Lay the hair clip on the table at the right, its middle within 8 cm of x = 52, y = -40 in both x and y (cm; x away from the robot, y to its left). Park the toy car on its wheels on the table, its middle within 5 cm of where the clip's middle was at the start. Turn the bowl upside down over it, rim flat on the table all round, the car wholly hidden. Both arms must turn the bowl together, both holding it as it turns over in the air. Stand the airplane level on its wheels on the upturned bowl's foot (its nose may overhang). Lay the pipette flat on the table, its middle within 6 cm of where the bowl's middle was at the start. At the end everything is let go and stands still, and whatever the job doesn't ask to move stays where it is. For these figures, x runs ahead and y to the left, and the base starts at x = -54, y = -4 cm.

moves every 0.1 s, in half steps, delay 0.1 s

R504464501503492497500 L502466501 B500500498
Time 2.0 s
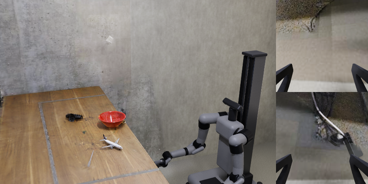C520 R510874776425565488465476591089e624820808 L564877642437568461464519591089e669821695

R504428500509484495500 L500426500503500499500
R503394503511476494500 L499394497
R503384503514474493500 L501386496503500499500
R504376501513472494500 L500380500504500500500
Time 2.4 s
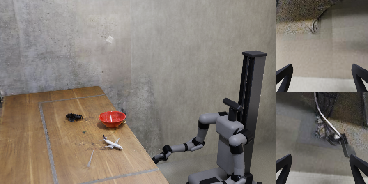C520 R512858778430570485453472584089e621816816 L566861642440570462464518591089e670821693

R506378500514472493500 L497378501504500500500
R507380503514472491500 L496376500504502500500
R506376502514472493500 L497376501
R507374503516472493500 L498374499504500501500
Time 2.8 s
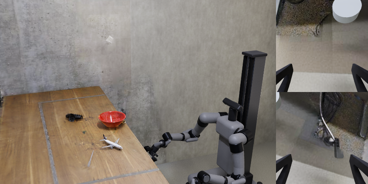C520 R513834779438576478437469571089e613803828 L567838642441572464464516592089e666817688

R509378504516472493500 L499376502504500500500
R509378506516472491500 L497374503504502500500
R510378506516474491500 L493370506
R510374508516474493500 L499372491498504506500
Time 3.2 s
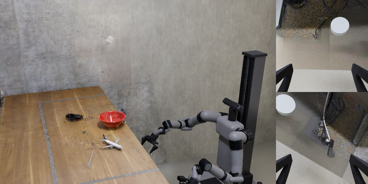C520 R514811779447581475423467555089e605782837 L567815643441574468465512593089e661809681

R507416505509484495500 L506420491499498497500
R506410507509484495500 L502418494499502502500
R510444502507488494500 L500442504503502499500
R503462508505496498500 L503462503502496494500
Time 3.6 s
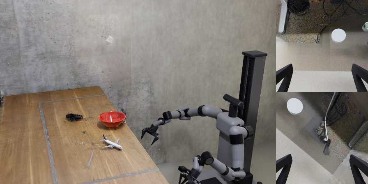C520 R517798779454585474415468542089e603762841 L568801642439573469466510593089e660797677

R504436506506490496500e501398509 L502438501501500498500
R504444506506490496500e501404509 L502442507502498494500
R505410510510486495500 L505420498500504500500
R503432508508490497500 L504438500501500498500
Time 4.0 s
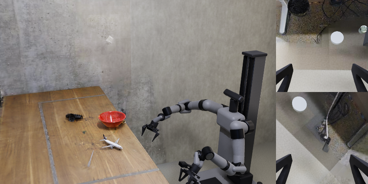C520 R517791779458587473412468536089e604749843 L568794642440574471466510594089e661789677

R500452506 L507460498500494494500
R505438509508490497500 L502436501501500498500
R507454509507492494500 L502446507503500497500
R502462507 L506464502500494494500
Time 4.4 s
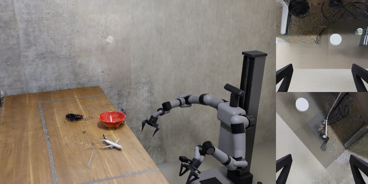C520 R519781779463589474409470528089e603734843 L568784642440575471466509594089e661777677

R501430509508490497500 L504438500501500498500
R506444507507490494500 L503446508505498493500
R506412507509486495500 L504422495500502500500
R502434507507490498500 L504438500501500498500
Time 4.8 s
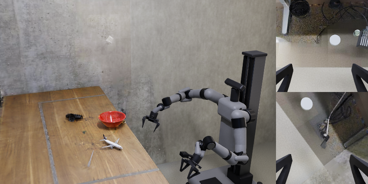C520 R519772779466590474407471521089e603724843 L569777642441576472466508594089e661769677

R499456508 L504458501500494494500
R503436508506490496500 L503436499499500497500
R509452510507492492500 L502446507503502497500
R504462506 L506462502500496494500
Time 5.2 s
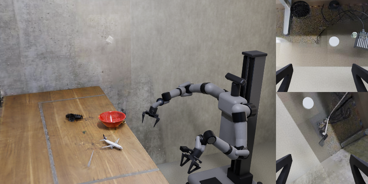C520 R520762780470592476405473513089e604711843 L569766642442577474466507594089e661758677

R504434506507490498500 L504438500501498498500
R504442506506490496500 L503446508504498495500
R510420508509486493500 L503422497500502500500
R505436509508490497500 L503438499501500498500
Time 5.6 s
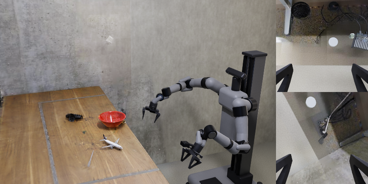C520 R520755781472593477404473507089e604701843 L569759642442577474466506594089e662749677

R500456504 L506460502500494494500
R504436506506490496500 L504438500501500498500
R510450508507490492500 L502446507503500497500
R504466506 L504464501500496494500
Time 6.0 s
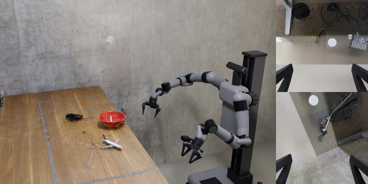C520 R521744782477595479403476498089e604688843 L570749642443578475466505594089e662738677

R504434506506490496500 L504440500501500498500
R507444503506490496500 L503444508502498494500
R508418507509486495500 L506420496500502500500
R506438507506490496500 L504438501501500498500
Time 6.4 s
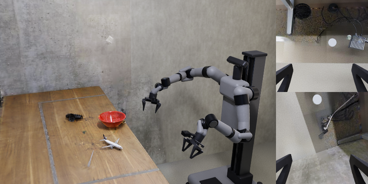C520 R521735782481596481403478490089e603678843 L570741642444579476466504594089e662728677

R500458504 L504460501500494494500
R503436508508490497500 L502436501501500498500
R510450508507490494500 L503446510505498493500
R510420506509486493500 L506422496500504500500
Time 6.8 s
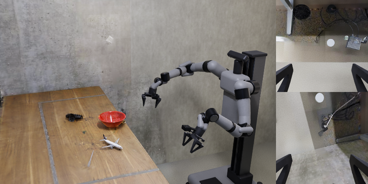C520 R522726783484597483403481483089e603667843 L571732642444580476465504594089e663719677

R503436508508492497500 L504440500501500498500
R501458503 L506460500501494492500
R506438502506490496500 L501436503501500498500
R511452504505490493500 L502444507503500499500
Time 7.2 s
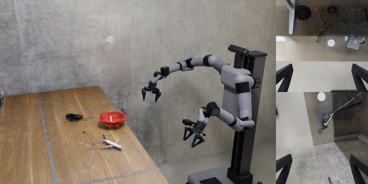C520 R522717783485598486404482477089e603658842 L571724641445580477465503594089e663710677

R504470506503496497500 L503462503500494494500
R504438506506490496500 L502438501501500498500
R511448504507490494500 L503446508504498495500
R510422508509486493500 L506420496500504500500
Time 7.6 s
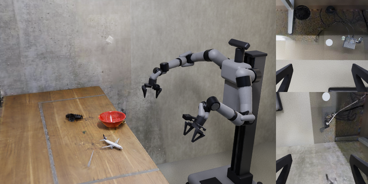C520 R523708784489599488406486470089e602648842 L572714642446581478465502594089e663699677

R506438507507490494500 L504436500501500498500
R500458504 L506460500498494493500
R505436504506490496500 L502438501501500498500
R509448504507488494500 L503446510505498493500
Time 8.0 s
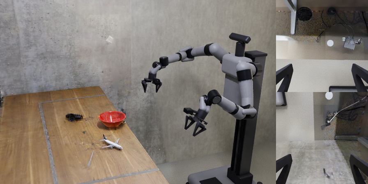C520 R524699784493599491408490462089e602637841 L572705642446582480465501594089e663689677

R510422508509486493500 L504422495500502500500
R507440505506490496500e496420494 L504440500501500498500
R501458503e497428492 L506460502501494492500
R502432505508490497500 L502436501501500498500
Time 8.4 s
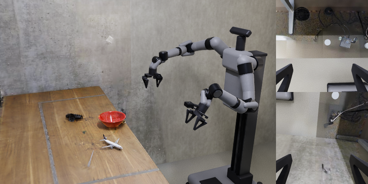C520 R525690785495600495410494456089e601628840 L573697641447582480465500594089e664680676

R506440502507490494500 L502444507503500497500
R503464503 L505462504500496494500
R505436504506490496500 L503436499501500498500
R509446506506490496500 L503446508502498494500
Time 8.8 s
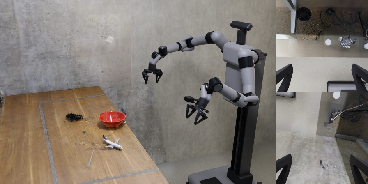C520 R525681785498600498414498449089e601617839 L573688642448583482465499594089e663669677

R505468504e498446495 L504464501500496494500
R502486505e500464496 L501482503500496496500
R504490501 L501492509e500494500
R501494503 L502498505e501506496
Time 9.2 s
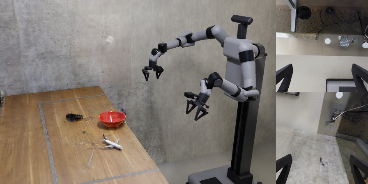C520 R526677785499600500415499448089e600611838 L573683641450584480463500593089e663663678

L500500504e502508494
L499496504e500508494
L499496502e500506494
L499496502e503506493
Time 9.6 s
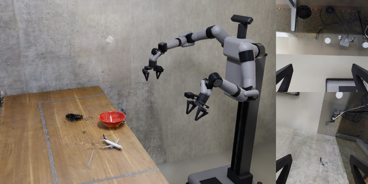C520 R526677785499600500415499448089e600610838 L574684642450584480463500593089e663663678

Le503506493
Le503506493
Le503506493
B505499500
B510499500
B515499500
B518498500
B519498500
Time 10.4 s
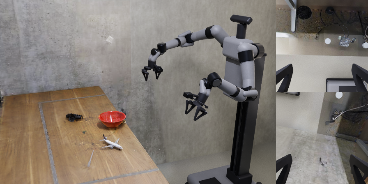C520 R523677784499600500415499448089e598610838 L571684641450584480463500593089e661663677

B519497500
B519497500
B519497500
B519497500
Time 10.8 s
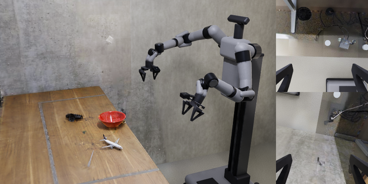C520 R519677783499600500415499448089e594610836 L567684640450584480463500593089e656663676

B519498500
B519498500
B519498500
B519497500
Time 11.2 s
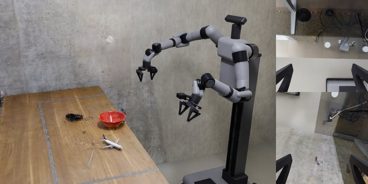C520 R514677781499600500415499448089e588610835 L561684638450584480463500593089e651663674

B519497500
B519497500
B519497500
B519497500
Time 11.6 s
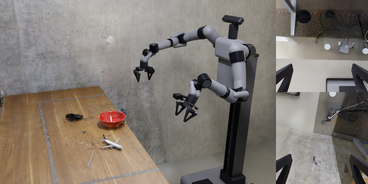C520 R510677780499600500415499448089e584610833 L557684637450584480463500593089e647663673

B519497500
B519497500
B519497500
B519498500
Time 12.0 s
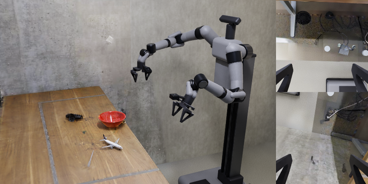C520 R504677779499600500415499448089e579610832 L552684635450584480463500593089e641663671

B520498500
B520498500
B520497500
B519497500
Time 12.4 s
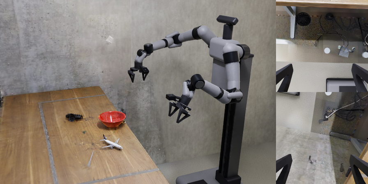C520 R499677777499600500415499448089e574610830 L547684633450584480463500593089e636663670

B519497501
B519497501
B519497500
B519497500
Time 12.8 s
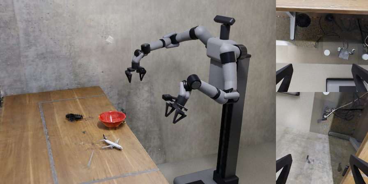C520 R495677776499600500415499448089e569610829 L543684632450584480463500593089e632663669

B519497500
B519497500
B519498500
B519498500
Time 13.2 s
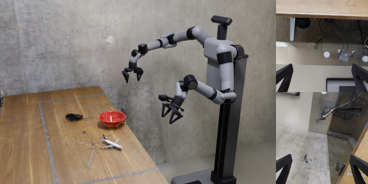C520 R490677774499600500415499448089e564610827 L537684631450584480463500593089e627663667

B519498500
B519497500
B519497500
B519497500
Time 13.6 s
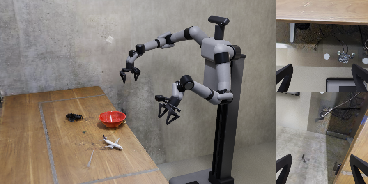C520 R485677773499600500415499448089e559610826 L532684629450584480463500593089e622663666

B519497500
B519497500
B519497500
B519497500
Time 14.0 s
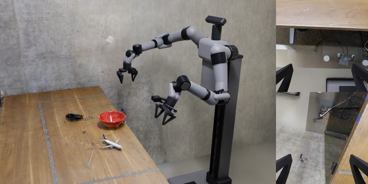C520 R481677771499600500415499448089e555610825 L528684628450584480463500593089e618663664

B519497500
B519498500
B519498500
B519498500
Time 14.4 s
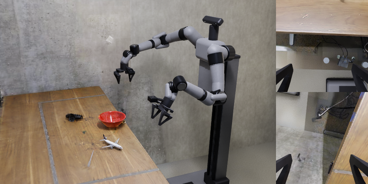C520 R475677770499600500415499448089e549610823 L523684626450584480463500593089e612663663

B519497500
B519497500
B520497500
B520497500
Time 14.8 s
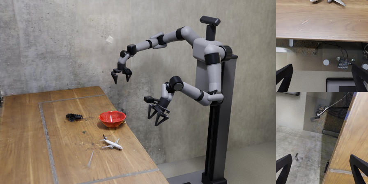C520 R470677768499600500415499448089e545610821 L518684625450584480463500593089e607663661

B520497500
B519497500
B519497500
B519497500
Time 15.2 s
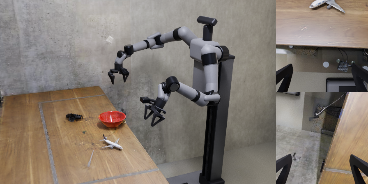C520 R466677767499600500415499448089e540610820 L513684624450584480463500593089e603663660

B519498500
B519498500
B519498500
B519497500
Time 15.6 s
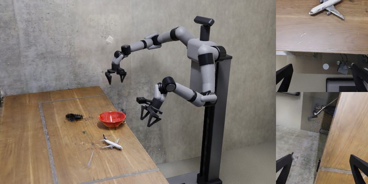C520 R461677765499600500415499448089e535610818 L508684622450584480463500593089e598663658

B519497500
B519497500
B519497500
B519497500
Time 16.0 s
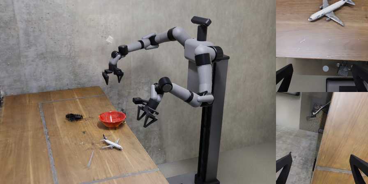C520 R456677764499600500415499448089e530610817 L503684620450584480463500593089e593663657

B519497500
B519497500
B519497500
B519497500
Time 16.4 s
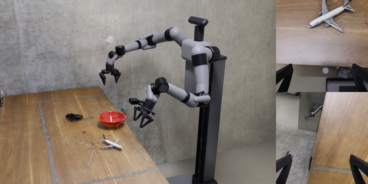C520 R451677763499600500415499448089e525610816 L498684619450584480463500593089e588663655

B519498500
B519498500
B519498500
B519497500
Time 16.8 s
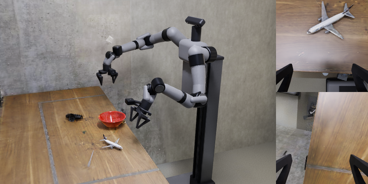C520 R446677761499600500415499448089e520610814 L494684617450584480463500593089e583663654

B519497500
B519497500
B520497500
B520497500
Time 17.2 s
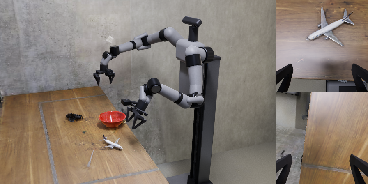C520 R441677760499600500415499448089e516610813 L489684616450584480463500593089e578663652

B520497500
B519497500
B519497500
B519498500
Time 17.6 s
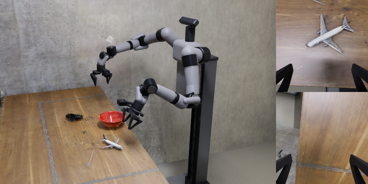C520 R437677758499600500415499448089e511610811 L484684615450584480463500593089e574663651

B519498500
B519498500
B519497500
B519497500
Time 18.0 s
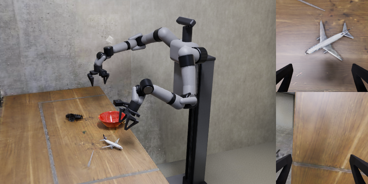C520 R432677757499600500415499448089e506610810 L480684613450584480463500593089e569663650

B519497500
B519497500
B519497500
B519497500
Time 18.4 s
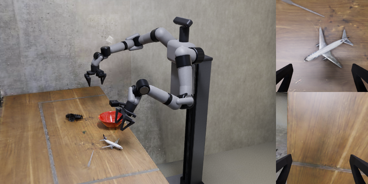C520 R427677755499600500415499448089e501610808 L474684612450584480463500593089e564663648

B519497500
B519497500
B519497500
B519498500
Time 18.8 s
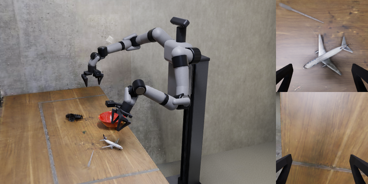C520 R422677754499600500415499448089e496610807 L469684610450584480463500593089e559663647

B519498500
B519498500
B519497500
B519497500
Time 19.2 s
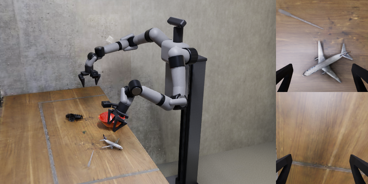C520 R418677752499600500415499448089e492610805 L465684609450584480463500593089e555663645

B519497500
B519497500
B519497500
B519497500
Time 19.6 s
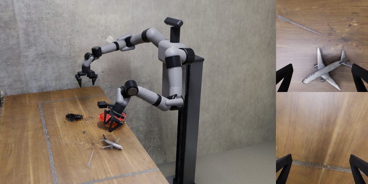C520 R413677751499600500415499448089e487610804 L460684607450584480463500593089e550663644

B519497500
B520497500
B520498500
B519498500
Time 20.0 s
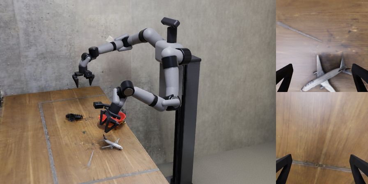C520 R407677749499600500415499448089e482610802 L455684606450584480463500593089e544663642

B519498500
B519497500
B519497500
B519497500
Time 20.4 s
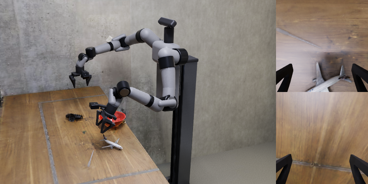C520 R402677748499600500415499448089e477610801 L450684604450584480463500593089e540663641

B519497500
B519497500
B519497500
B519497500
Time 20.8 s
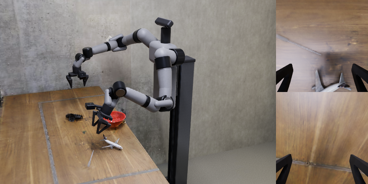C520 R398677746499600500415499448089e472610799 L445684603450584480463500593089e535663639

B519497500
B519497500
B519498500
B519498500
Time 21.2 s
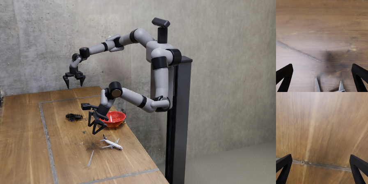C520 R393677745499600500415499448089e467610798 L440684601450584480463500593089e530663638

B520498500
B520497499
B520497500
B519497500
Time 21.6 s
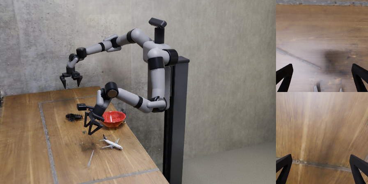C520 R388677743499600500415499448089e462610796 L435684600450584480463500593089e525663636

B519497500
B519497500
B519497500
B519497500
